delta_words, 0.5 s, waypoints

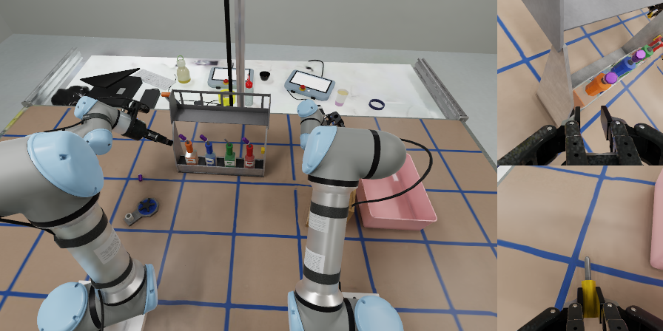R 406 903 852, 55 82 14, 25 0 -97, 18. L -310 758 726, 63 73 25, 69 -39 -60, 28. Camera 949, 1 78 63, 100 -1 0

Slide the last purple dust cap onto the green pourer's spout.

R right 0 close 18 L left 96 down 125 near 34 tipnear 9 ccw 33 tipleft 20 open 1
